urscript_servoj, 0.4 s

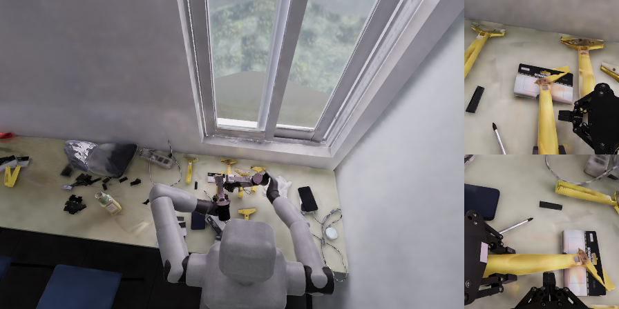R joints 53 1 -63 -33 12 -11 51, 508 135 27, 5 83 -55, 97 9 22, 0. L joints -85 27 129 -106 -131 -32 66, 448 150 25, 64 17 -75, 26 -97 0, 28. Camera -99 48 1328, 54 3 -84, 8 -100 1
servoj([0.9262, 0.0140, -1.1018, -0.5762, 0.2136, -0.1919, 0.8935]) # right
rq_move(255) # right
servoj([-1.4819, 0.4796, 2.2564, -1.8525, -2.2823, -0.5623, 1.1522]) # left
rq_move(154) # left

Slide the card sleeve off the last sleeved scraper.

servoj([-1.4941, 0.5574, 2.2640, -1.8445, -2.2499, -0.4689, 1.0592]) # left
rq_move(117) # left
